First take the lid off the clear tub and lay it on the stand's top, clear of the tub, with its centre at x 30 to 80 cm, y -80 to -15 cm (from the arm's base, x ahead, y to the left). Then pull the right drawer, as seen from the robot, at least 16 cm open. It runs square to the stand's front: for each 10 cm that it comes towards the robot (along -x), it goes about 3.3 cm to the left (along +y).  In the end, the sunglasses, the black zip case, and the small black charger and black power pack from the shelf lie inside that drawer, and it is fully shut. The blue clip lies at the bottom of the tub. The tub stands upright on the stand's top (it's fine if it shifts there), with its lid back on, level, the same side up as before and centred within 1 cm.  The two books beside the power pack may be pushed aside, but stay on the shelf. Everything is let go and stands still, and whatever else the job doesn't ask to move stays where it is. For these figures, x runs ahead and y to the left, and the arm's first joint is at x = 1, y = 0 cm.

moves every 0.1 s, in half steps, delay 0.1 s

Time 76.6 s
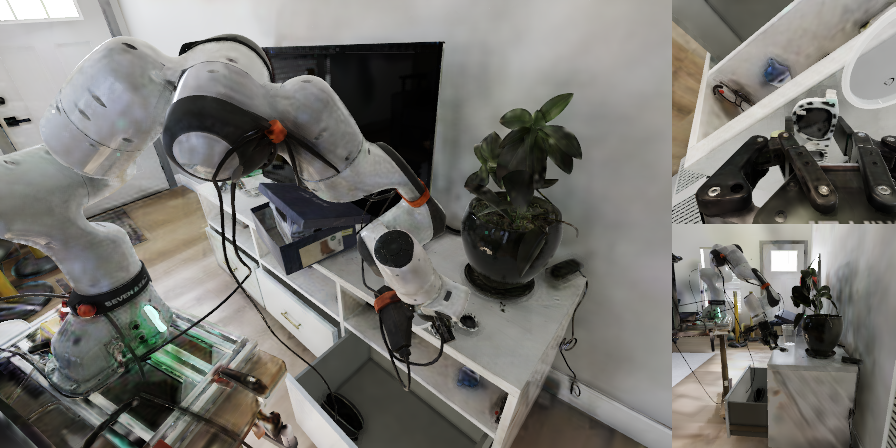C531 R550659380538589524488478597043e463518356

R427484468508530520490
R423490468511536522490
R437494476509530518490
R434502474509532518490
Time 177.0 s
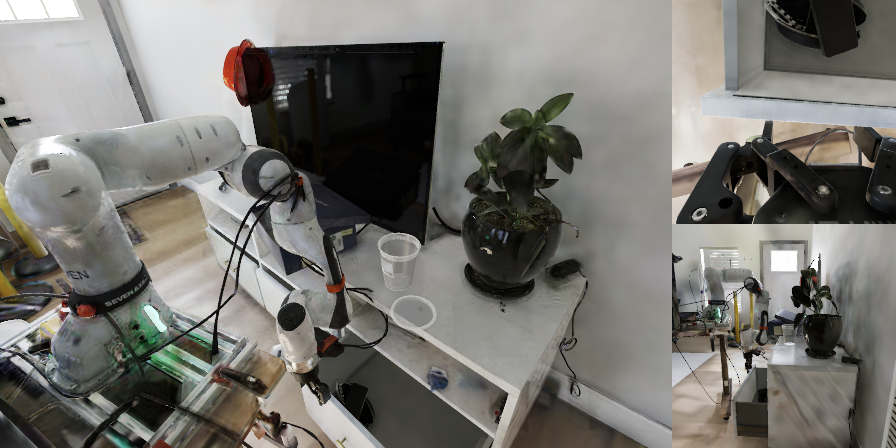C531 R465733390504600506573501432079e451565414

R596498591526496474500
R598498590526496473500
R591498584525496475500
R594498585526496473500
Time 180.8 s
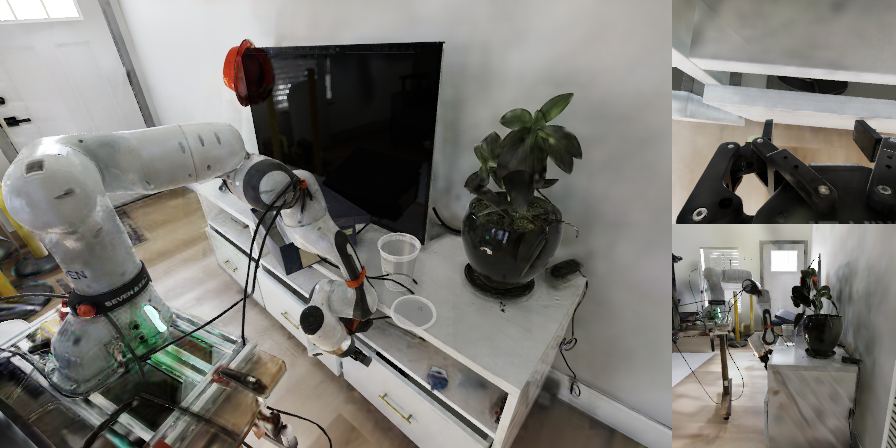C531 R499733421531588535574500433079e453568409

R504446429510504492500
R517440414512506491500
R523440411512508491500e541440452
R531442415513508490500e541446445
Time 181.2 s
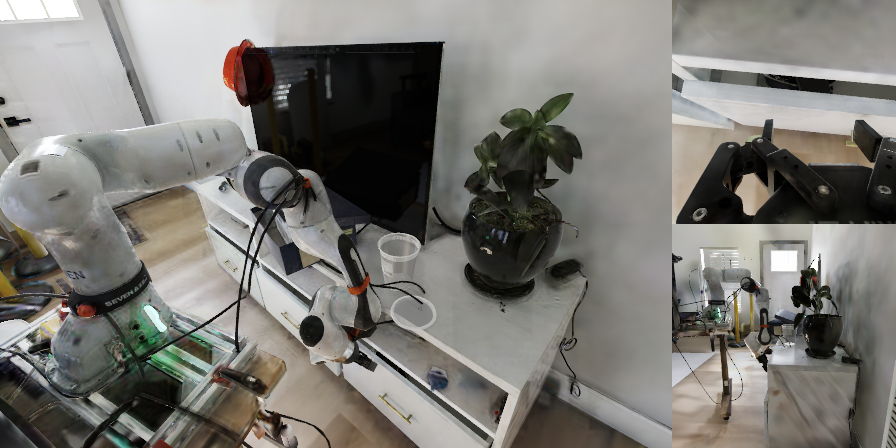C531 R504730414536585539574499433079e456565405

R535444424515506490500
R534448433516504492500
R534450439516504492500
R536450443516504492500
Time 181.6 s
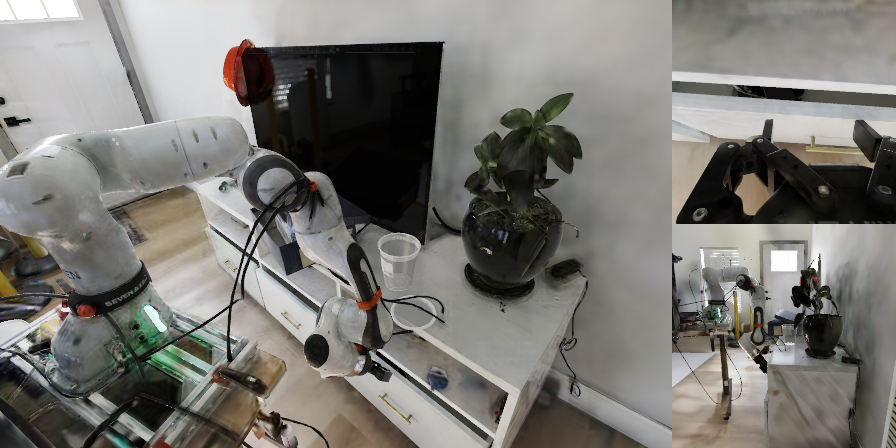C531 R516723403545578544572498431079e461562395

R533454448516504492500
R538454449518504491500
R543456446520504490500e518484448
R544460448518504491500e515490445
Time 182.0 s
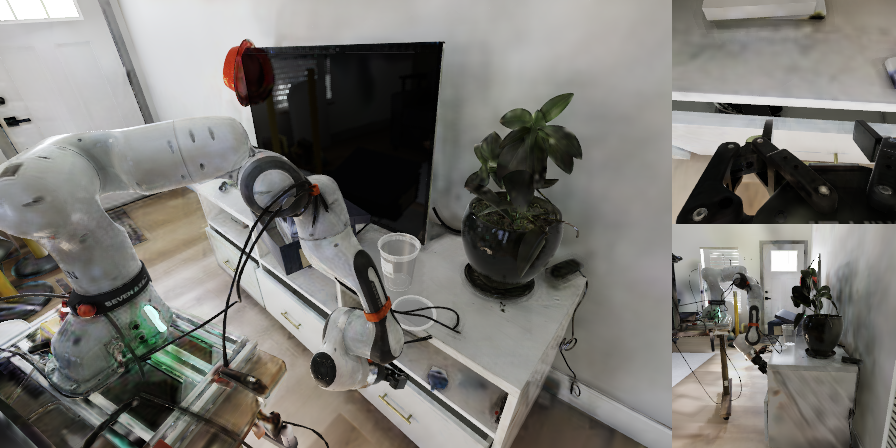C531 R526718396551570549571497430079e464561388

R550462448520506490500
R549464450520506490500
R543468457520504490500
R521482472516502496500
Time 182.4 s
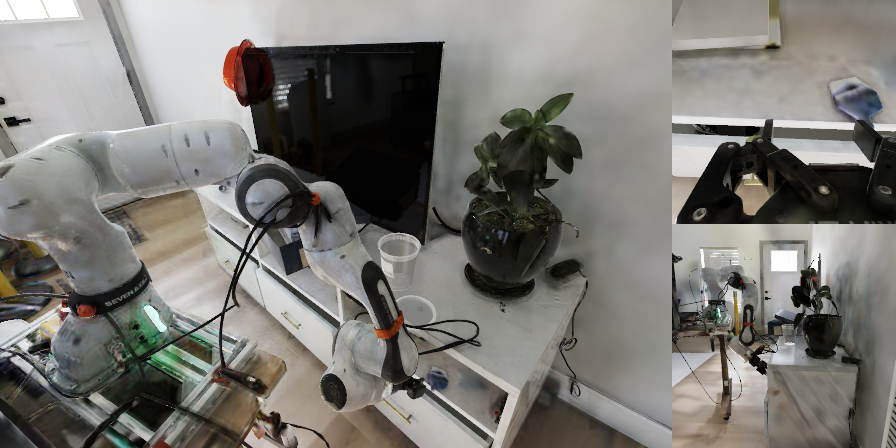C531 R538711388559561553569496428079e465561380

R513490478514502499500
R506498483515500500500e500514472
R503500486515500500500e498516473
R503500486513502501500
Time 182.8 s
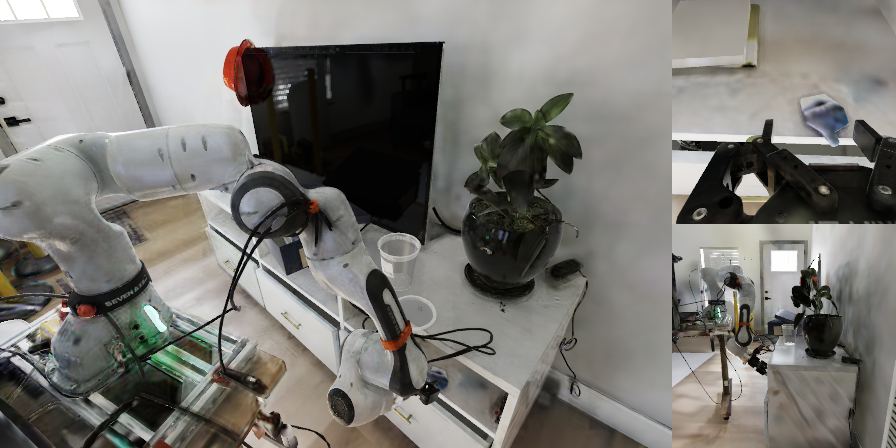C531 R543708385561557555569495428079e466562375

R497502488514502503500
R494504496514502503500
R489506500513502506500
R489506500513502506500
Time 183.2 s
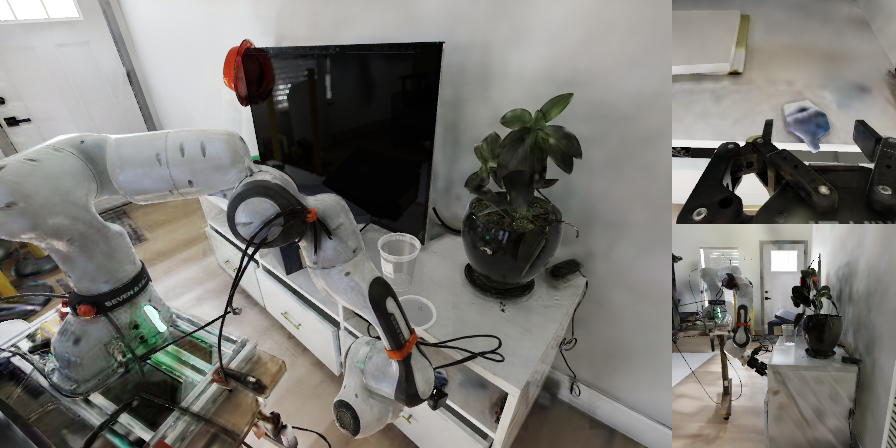C531 R548707382564552556568495427079e465564372

R487506501513500506500
R486506501513500506500e499508481
R481508501511500506500e500504483
R477508502509502507500
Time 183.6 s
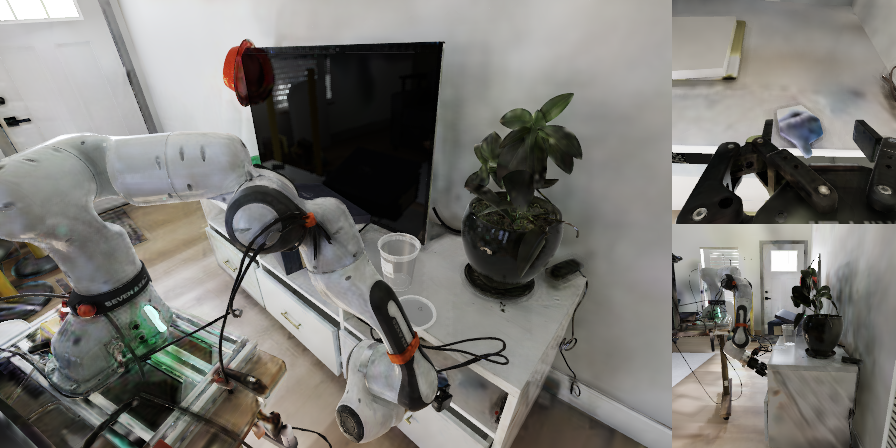C531 R550706381564550557569495427079e465565370

R474510504507502508500
R471512509507500508500
R470512512507500508500
R470512512506500509500
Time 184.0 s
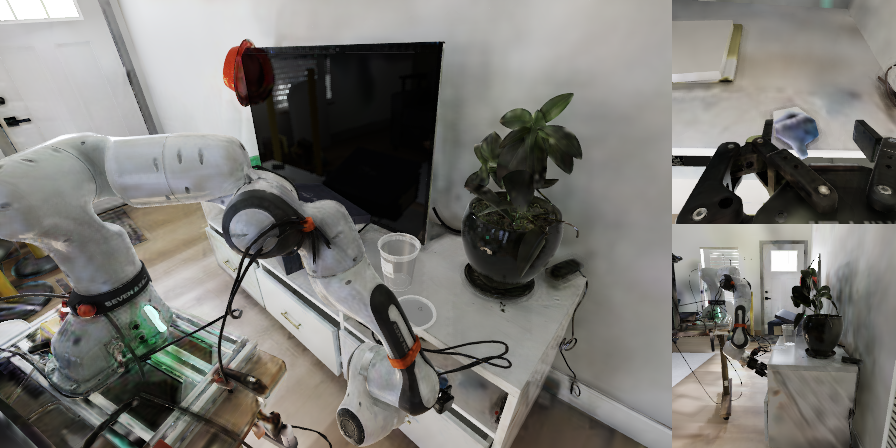C531 R550706381565550558568496427079e465565368

R473510508506500509500
R478506504505500507500
R486500503
R492496501
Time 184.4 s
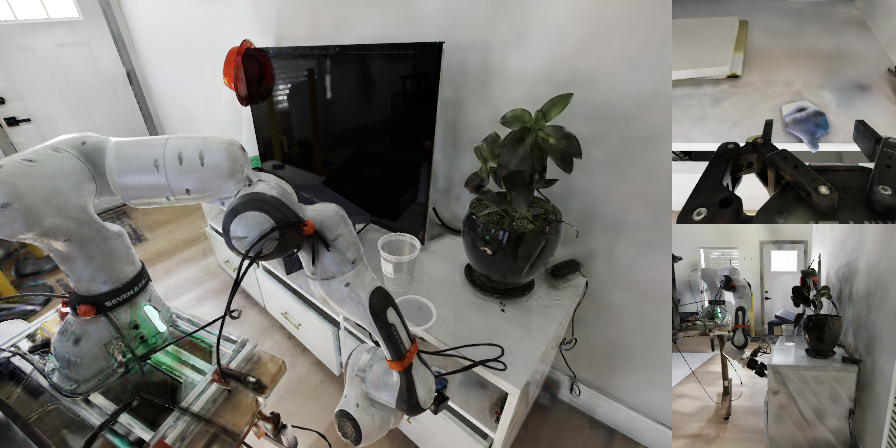C531 R547708382564550559568500427079e465566368

R496494500
R497494499
R499494498
R501494497
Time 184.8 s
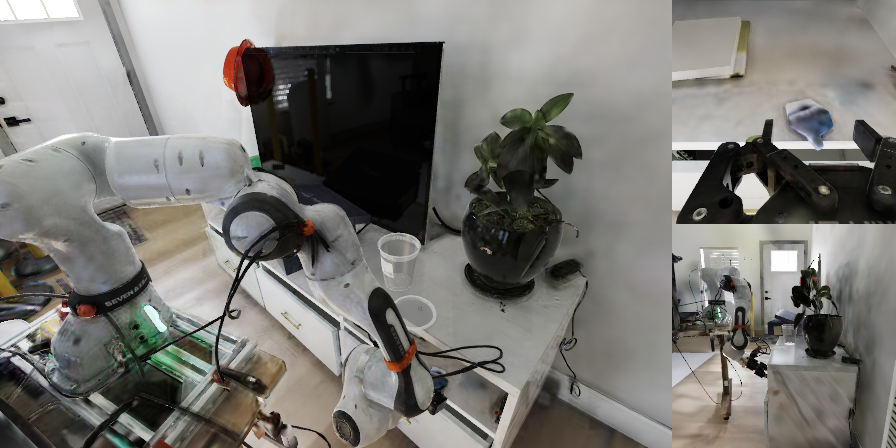C531 R547708382563550559568500427079e465566368

R501494497
R500494500
hold
hold
hold
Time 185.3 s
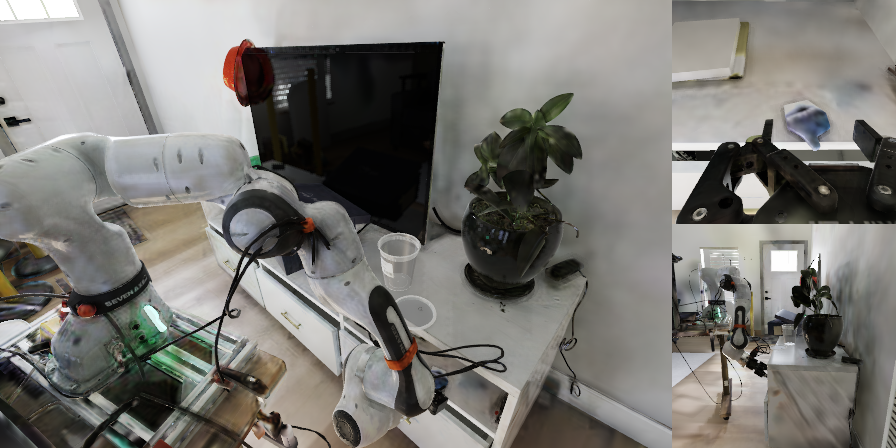C531 R547707381563550559568500427079e465565369

hold
hold
hold
hold
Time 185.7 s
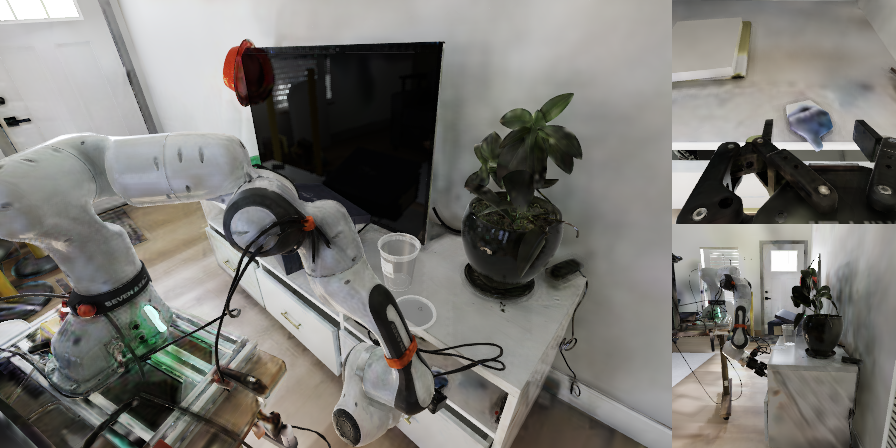C531 R547707382563551559568500427079e465565369

hold
R514514509497494503500
R524526516494488507500
R526528518494488507500
R531538520490488506500
R530546516490488506500
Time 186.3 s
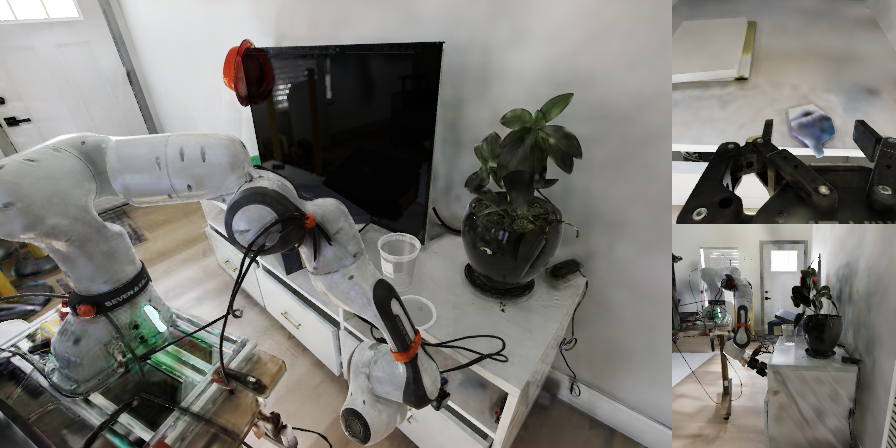C531 R548707384559552561572501430079e465566370

R527550515490490506500
R526550511491490506500
R520544507493494503500e480558487
R519542505494496500500e480554482
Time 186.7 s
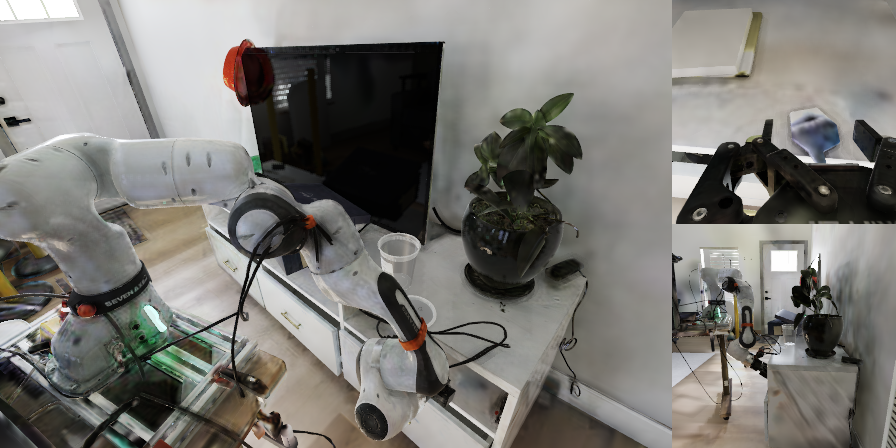C531 R551710387553557563576502435079e463570372

R521538505
R525534503
R525534503
R522530500499506498500
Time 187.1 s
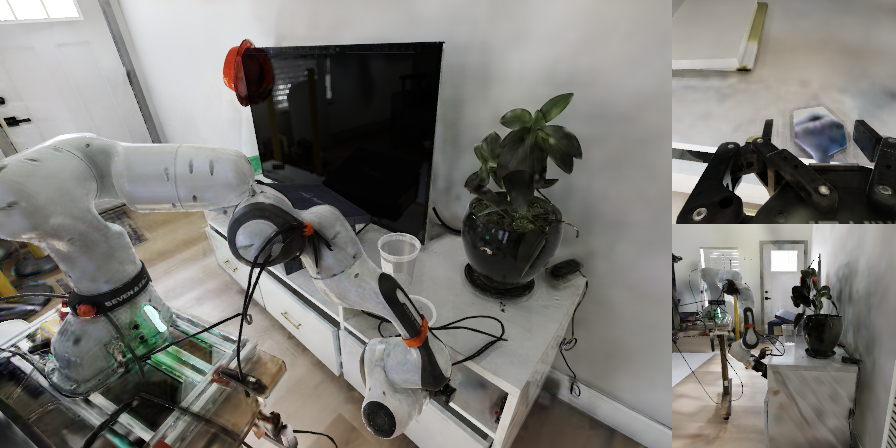C531 R552713388551558564577501437079e462574372

R518526497499506498500
R516520496
R515518494
R515516494
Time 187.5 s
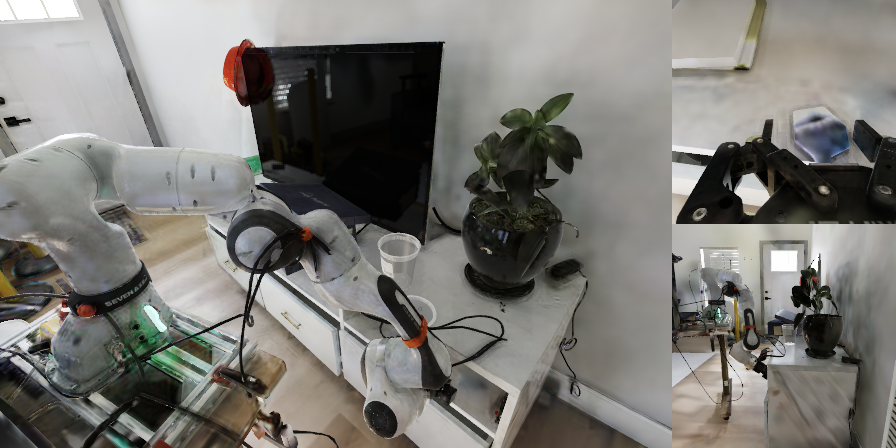C531 R552715389551558563577502436079e461576372

R516510496
R518502497
R520496501
R516492502
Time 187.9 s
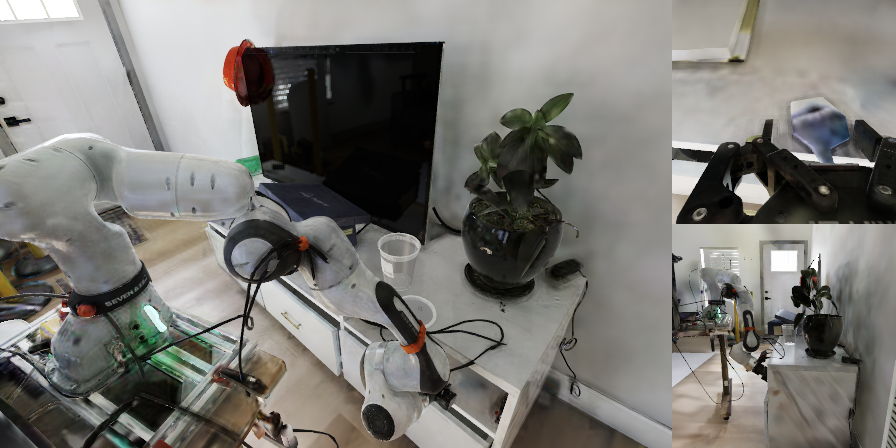C531 R553717387553558562575501434079e460579370

R509494505
R502496506
R497500503
R494500502
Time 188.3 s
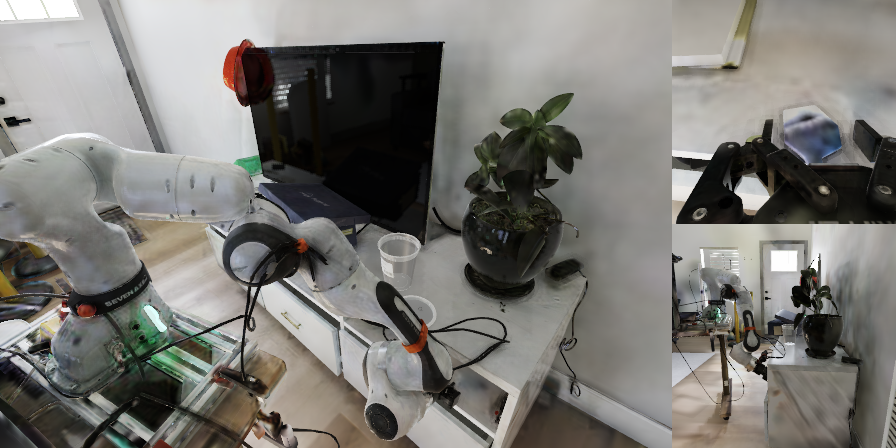C531 R555716388554557562575500434079e460580370

R494502502
R494500502
R494500502
R496500501
R496500501
R496500501
R496500501
R496500500
R496500500498500501460
R497498499498500501460
R499496498500500500460
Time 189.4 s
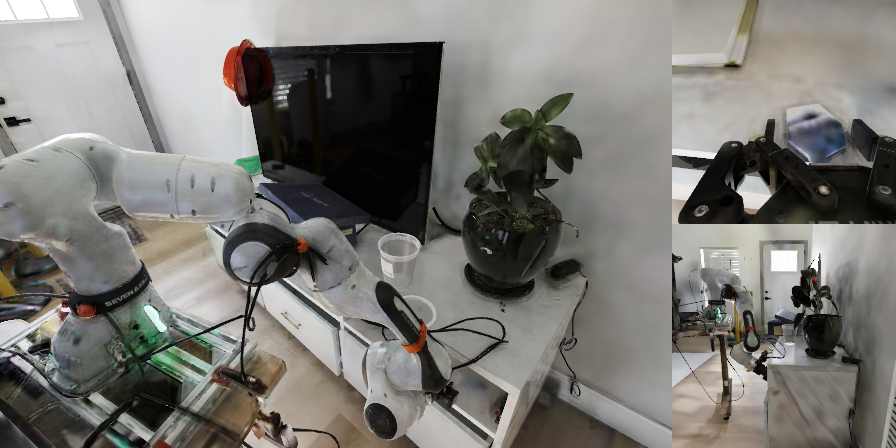C531 R554717388553558562576501435065e460580370

R501496497500500500460
R499498498500500500460
R499498498500500500460
R499498498500500500460
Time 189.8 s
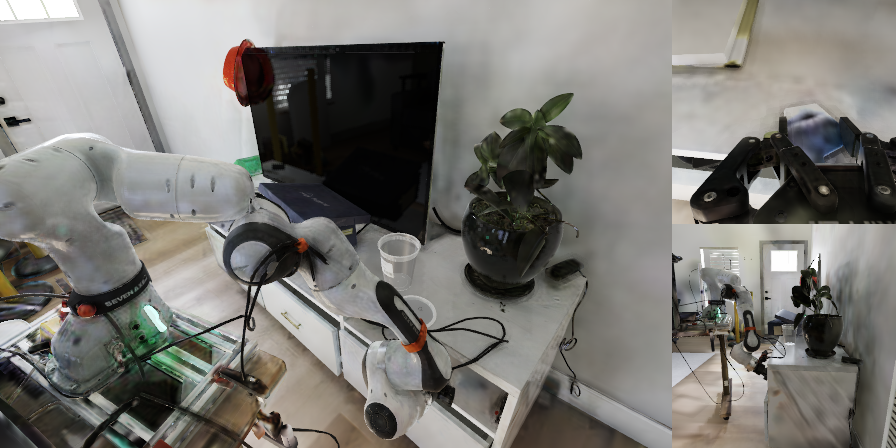C531 R554716388553558562576501435054e460580370

R499498498500500500460
hold
hold
hold
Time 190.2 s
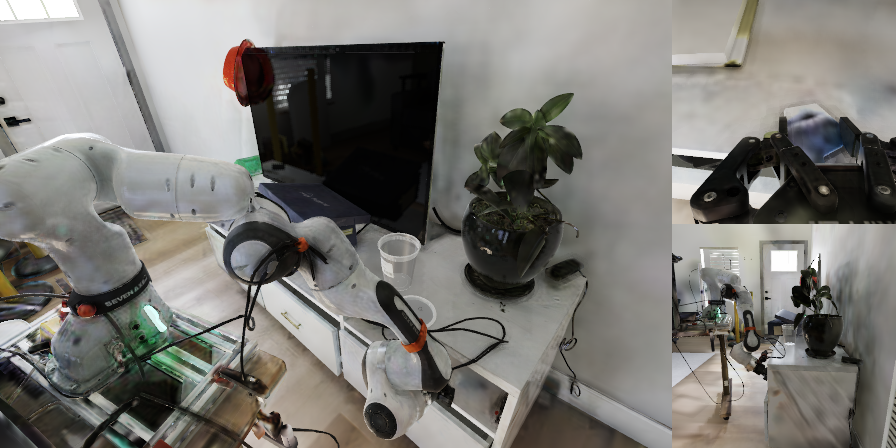C531 R554716388553558562576501435054e460579370

hold
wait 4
R487478488496498501490
R471460475493496503490
R458426465482488509490
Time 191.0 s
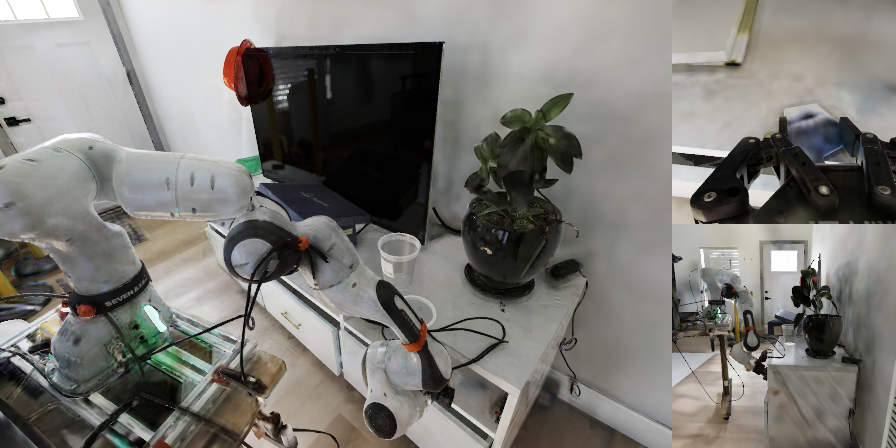C531 R553716387552559561576500435054e461575371

R451398463473482513490
R439374464466476518490
R427360467461474522490
R416354467458476523490e509294561
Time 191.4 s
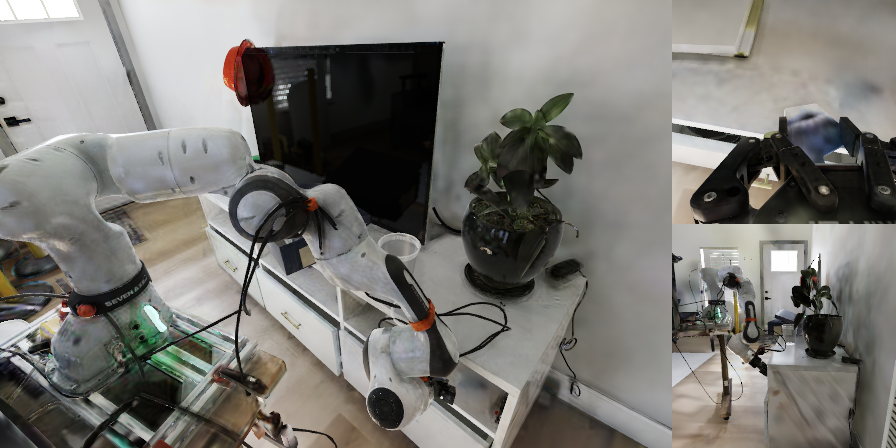C531 R548702379543571556582496443054e466557376

R408354469460478524490e491300559
R411350475464480523490
R418348478465480520490
R432346492469482519490
